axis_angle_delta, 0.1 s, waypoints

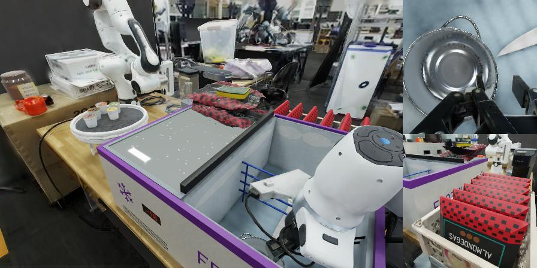R 343 332 85, 20 1 -98, -27 -96 -6, 40. Camera 258 629 553, 68 -53 -50, -62 -78 -1

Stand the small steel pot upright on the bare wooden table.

position: 0.4 0.5 -1.5; rotation: 0.73 -0.33 -0.59 1.8
